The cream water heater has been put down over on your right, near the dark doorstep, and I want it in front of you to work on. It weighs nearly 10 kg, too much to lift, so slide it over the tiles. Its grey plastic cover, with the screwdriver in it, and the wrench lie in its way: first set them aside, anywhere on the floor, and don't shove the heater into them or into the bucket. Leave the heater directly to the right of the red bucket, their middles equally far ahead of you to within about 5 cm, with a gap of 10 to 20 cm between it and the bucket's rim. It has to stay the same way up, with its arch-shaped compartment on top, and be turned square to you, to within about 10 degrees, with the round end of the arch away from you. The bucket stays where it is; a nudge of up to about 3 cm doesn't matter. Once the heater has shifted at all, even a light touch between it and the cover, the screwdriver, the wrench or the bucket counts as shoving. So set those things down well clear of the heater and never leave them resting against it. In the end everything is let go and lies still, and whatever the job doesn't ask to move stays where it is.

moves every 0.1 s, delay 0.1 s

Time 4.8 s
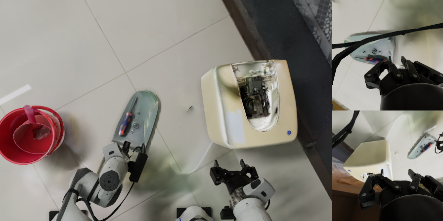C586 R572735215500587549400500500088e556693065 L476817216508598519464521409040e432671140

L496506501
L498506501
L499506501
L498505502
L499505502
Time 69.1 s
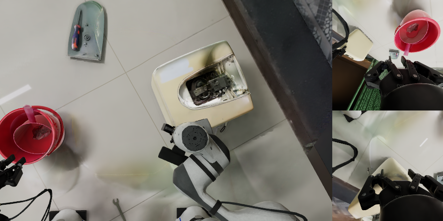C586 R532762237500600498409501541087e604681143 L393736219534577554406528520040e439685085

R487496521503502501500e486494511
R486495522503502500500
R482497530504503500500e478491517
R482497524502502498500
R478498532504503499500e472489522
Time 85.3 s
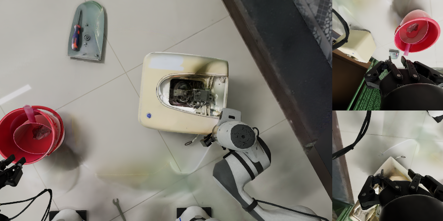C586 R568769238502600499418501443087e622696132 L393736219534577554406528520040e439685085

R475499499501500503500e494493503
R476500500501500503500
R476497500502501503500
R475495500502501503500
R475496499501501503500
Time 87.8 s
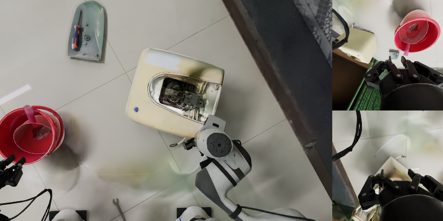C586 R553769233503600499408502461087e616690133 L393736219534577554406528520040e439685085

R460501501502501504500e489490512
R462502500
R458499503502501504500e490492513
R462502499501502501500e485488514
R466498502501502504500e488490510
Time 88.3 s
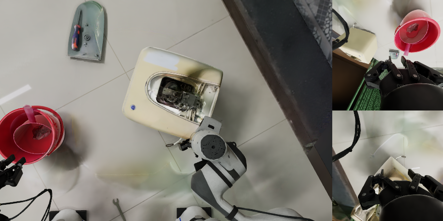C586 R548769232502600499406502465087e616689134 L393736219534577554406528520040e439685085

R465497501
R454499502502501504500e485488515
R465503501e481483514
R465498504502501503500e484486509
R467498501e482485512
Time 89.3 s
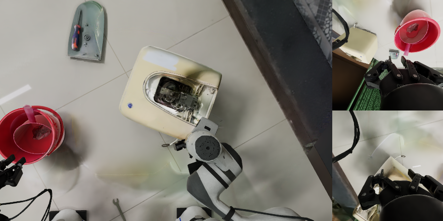C586 R544767231501600499405500470087e615689136 L393736219534577554406528520040e439685085

R508501501
R503501501
R500500501
hold
hold
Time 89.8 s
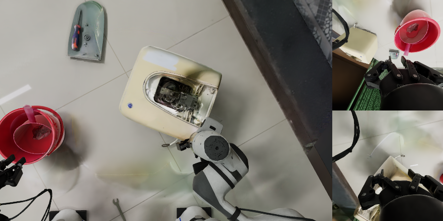C586 R546767231498600500405498469087e617691134 L393736219534577554406528520040e439685085

R500501501501497498500
R499502500501493496500
R497503500500495497500
R495501501
R494500503
R493501503
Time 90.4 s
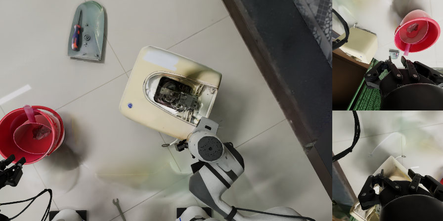C586 R545768232501600500407501464087e616690136 L393736219534577554406528520040e439685085

R490502504
R487500504
R485498504501500502500
R483496503501501502500
R480496503501501503500
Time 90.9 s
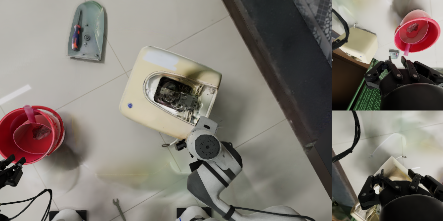C586 R545768232504600499406503466087e614689137 L393736219534577554406528520040e439685085

R478496502502501503500
R477495503502500503500
R478496503502500503500
R479497504502501503500
R479495505502501503500
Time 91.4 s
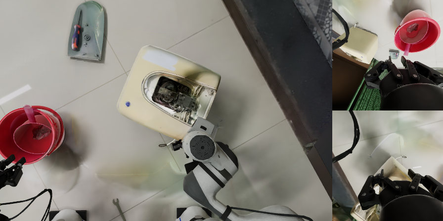C586 R541768231504600499405503470087e613687138 L393736219534577554406528520040e439685085

R478494505502500503500
R477495505502500503500
R480495505502500503500e495496505
R481497505502499503500
R485498506502498503500
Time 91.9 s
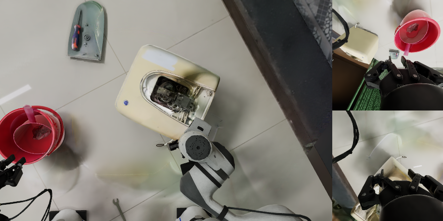C586 R538768230504600498404503472087e612686139 L393736219534577554406528520040e439685085

R487500507503498503500
R500500500500500500500
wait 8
R504498495
R509496491
R508485492
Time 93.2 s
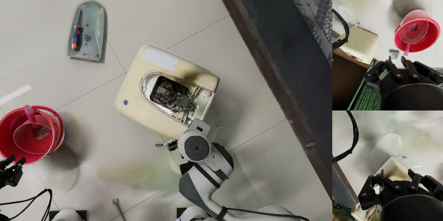C586 R539767229504600498404504472087e611686138 L393736219534577554406528520040e439685085

R504476496
R500470499
R500472499
R500477502499497500500
R498480504499494500500
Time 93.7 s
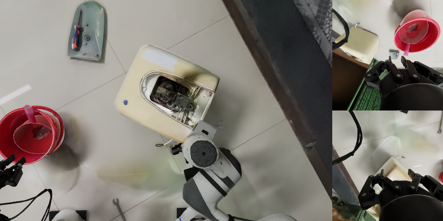C586 R540755228504600499404503471087e612686135 L393736219534577554406528520040e439685085

R496489506499488500500
R495496507500484500500
R495501510500483501500
R495501511500482501500
R495501511499482501500
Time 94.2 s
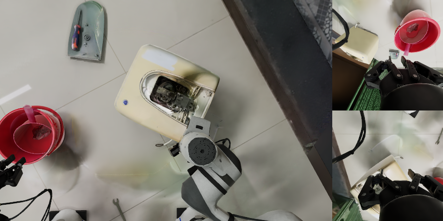C586 R537750232503600500415502447087e612687140 L393736219534577554406528520040e439685085

R494501511499482500500
R494501511500482501500
R494500511500482501500
R495501510499482501500
R495501511499482501500
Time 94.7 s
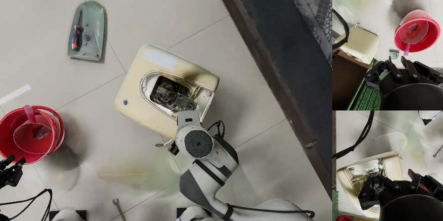C586 R533750237501600500439501421087e612689147 L393736219534577554406528520040e439685085

R495504510500484500500e498503513
R496508509500486500500e499504510
R498513505500493500500
R500514503
R501513500
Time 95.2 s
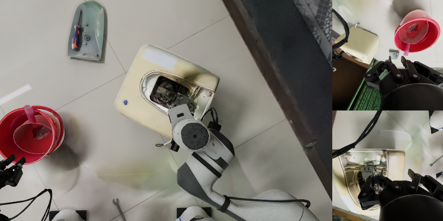C586 R530753241500600500458500409087e611691152 L393736219534577554406528520040e439685085

R501511500
R502508500
R501507500
R501508499
R500510498
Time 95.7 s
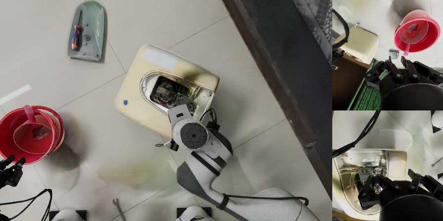C586 R530757241500600500458500409087e612691153 L393736219534577554406528520040e439685085

R500508498
R501504499
R502502500
R502502500
hold
hold
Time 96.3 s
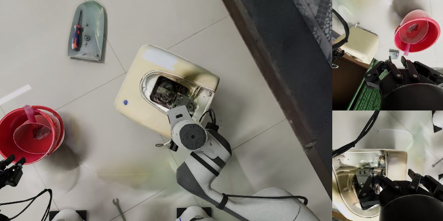C586 R530760240500600500458500409087e612692152 L393736219534577554406528520040e439685085

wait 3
R499499498
R498499497
R497500494
R496500493
R496501491
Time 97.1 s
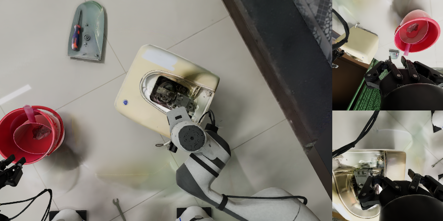C586 R529760239500600500458500409087e613692152 L393736219534577554406528520040e439685085

R496502489
R494502487
R492503484
R491504482497502501500
R489505480497502501500
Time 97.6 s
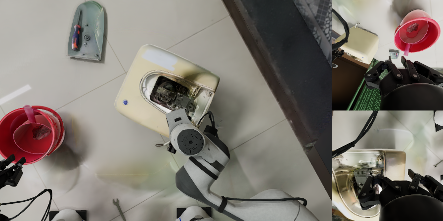C586 R529760239501600503457503410087e613692151 L393736219534577554406528520040e439685085

R488503479496502501500
R487502478496502501500
R487503478496503501500
R487502479497503501500
R487500480497502501500
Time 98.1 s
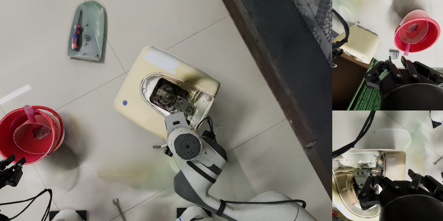C586 R527760236501600503452503412087e613692151 L393736219534577554406528520040e439685085

R486498481497502501500
R486499481497503501500
R485500482497503501500
R485502483497502501500
R485503483497502502500
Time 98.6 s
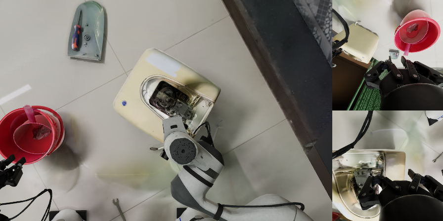C586 R524760232501600502447502415087e613691150 L393736219534577554406528520040e439685085

R484504482498503502500
R483503481497503502500
R482501480497502502500
R483497481497502502500
R483499482497502501500
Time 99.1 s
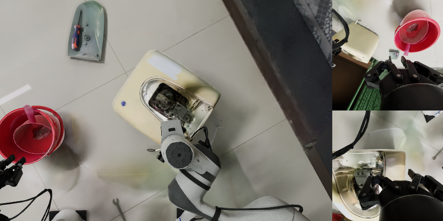C586 R522760230501600502442502419087e612690149 L393736219534577554406528520040e439685085

R483498483498502501500
R484497484498503501500
R483498484498503502500
R482499483497503502500e495495498
R480500481497503502500e494494498
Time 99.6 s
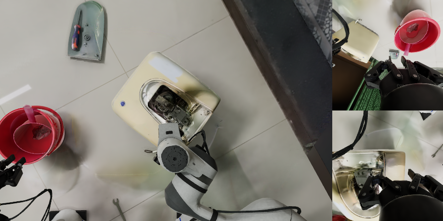C586 R520760228502600502438503422087e611688149 L393736219534577554406528520040e439685085

R479501480497503502500e493493498
R478502480498503502500
R477501479497503503500e494495499
R477503478497502502500e491492498
R479503481497502502500
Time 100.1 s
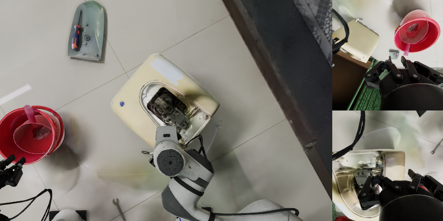C586 R516760225501600502433502426087e609687149 L393736219534577554406528520040e439685085

R482502486498503502500
R483503486498503502500
R481502485498502502500
R479501483498502502500
R478502483497502503500
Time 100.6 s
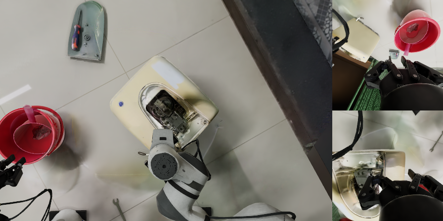C586 R513760223502600502429503430087e607685148 L393736219534577554406528520040e439685085

R479503484497502503500
R480502485498503502500
R480503486498503502500
R478500485498502502500
R478501485498502503500
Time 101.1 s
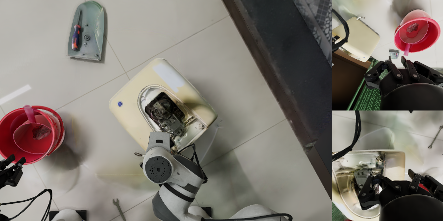C586 R510760221503600502425503434087e605683148 L393736219534577554406528520040e439685085

R474500483497503503500e493496503
R474502482498503503500
R476501484498502503500
R473503482497504504500e491495502
R473501482498503502500
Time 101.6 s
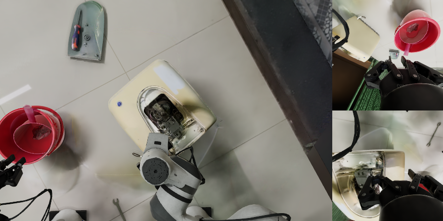C586 R508760220502600502422503438087e603683148 L393736219534577554406528520040e439685085

R471500481497503504500e487492501
R471499482498503502500e484490500
R460501474496505504500e481488501
R467504480499503500500
R474500485497502504500e492496503
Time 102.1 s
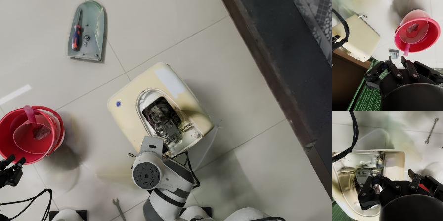C586 R503759218504600503418505443087e600680148 L393736219534577554406528520040e439685085

R474500484497503505500e493497503
R475499485498502503500
R477501487498502503500
R479502489498503503500
R480501490498503503500
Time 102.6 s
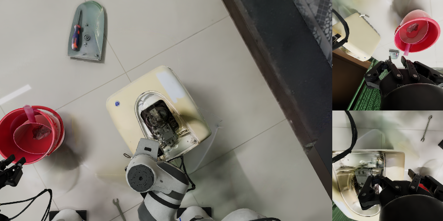C586 R498759215502600501415502448087e597679149 L393736219534577554406528520040e439685085

R478500489498502503500
R476497488499502503500
R476498489499503503500
R477498490499503503500
R478496491498502503500
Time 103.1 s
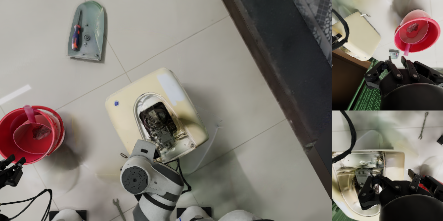C586 R495759214502600501411503454087e594677149 L393736219534577554406528520040e439685085

R478497491499502503500
R477498491499503503500
R477500491499503503500
R478498491499502503500
R474497490499503503500e486494501
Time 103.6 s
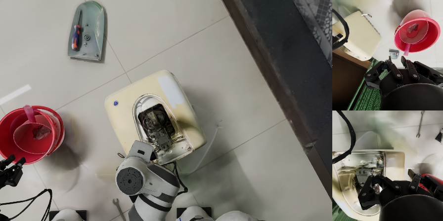C586 R492758213502600501409502458087e591676149 L393736219534577554406528520040e439685085

R473500490499503502500
R473501491499503503500
R471501490499504504500e486495502
R470500490499503503500
R473496491499502504500
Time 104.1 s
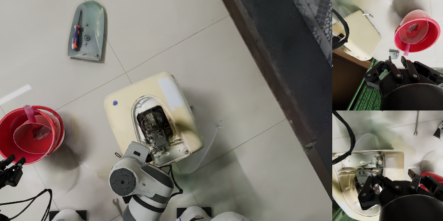C586 R489758212504600501407504463087e588675150 L393736219534577554406528520040e439685085

R469498491499504505500e484494500
R470498491500503503500e479492499
R473497492500502504500
R472499492499503505500e486495499
R473503492e479492497
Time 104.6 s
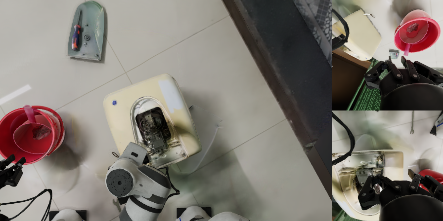C586 R485757212502600500405502469087e586674150 L393736219534577554406528520040e439685085

R475500493499502503500
R474502493499502505500e485495498
R477503493e483493496
R479502493500499505500e490496496
R480502494500499504500
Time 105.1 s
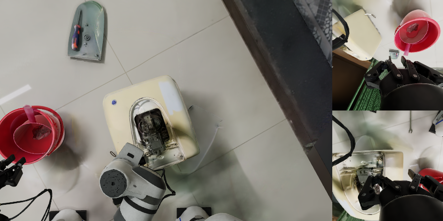C586 R482757212503600500404503472087e583673150 L393736219534577554406528520040e439685085

R483504494499499503500
R500500500500500500500
hold
hold
hold
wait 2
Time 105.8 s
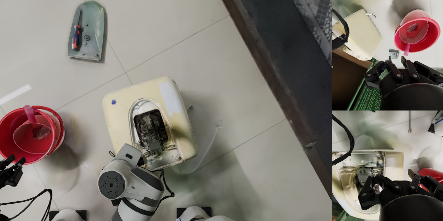C586 R481757211503600501404503472087e581672149 L393736219534577554406528520040e439685085

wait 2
R503501503499500502500
R507504506499499503500
R506508505499499503500
R502510502
R495507499
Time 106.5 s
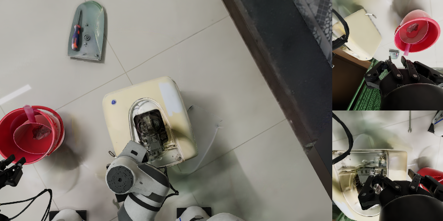C586 R483759213499600500404499471087e584673149 L393736219534577554406528520040e439685085

R492502499
R491501498
R492502498
R491503498
R488502497
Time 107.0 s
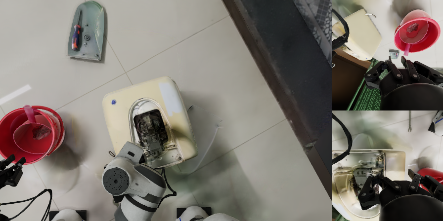C586 R481760212501600500404501471087e581672149 L393736219534577554406528520040e439685085

R485500496
R482498496499501502500
R479496496499502503500
R478498496500502503500
R475497495500502503500e488498502
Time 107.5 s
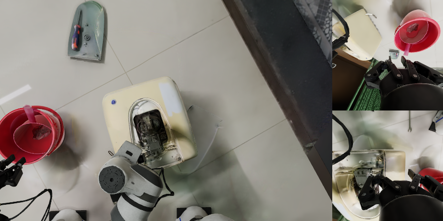C586 R481760212503600500404503474087e578671149 L393736219534577554406528520040e439685085

R473498495500503503500
R469496495500503504500e484497503
R469498495500502503500
R473499496500502504500
R481498498500503504500
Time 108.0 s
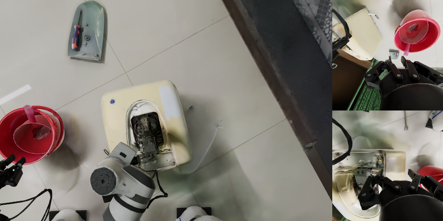C586 R475760212503600500402503478087e573670149 L393736219534577554406528520040e439685085

R479498498500504503500e487498500
R479500498500503502500
R476499498500502503500
R476499498500502504500
R475501498500503504500e485498499
